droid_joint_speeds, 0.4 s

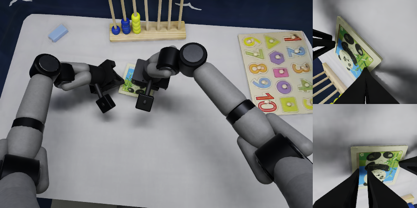R joints -31 4 -39 -72 -65 -40 -76, 485 68 31, 5 17 -98, 22 96 17, 14. L joints -25 27 -14 -65 -90 -69 -13, 504 155 15, 19 -61 -77, -22 73 -64, 0. Camera 163 34 777, 33 1 -94, 1 -100 -1

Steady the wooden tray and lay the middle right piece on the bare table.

[0.01, -0.01, 0.01, 0.04, -0.04, -0.02, 0.04, 0.85, 0.01, 0.01, 0.00, -0.02, 0.00, 0.00, 0.00, 1.00]
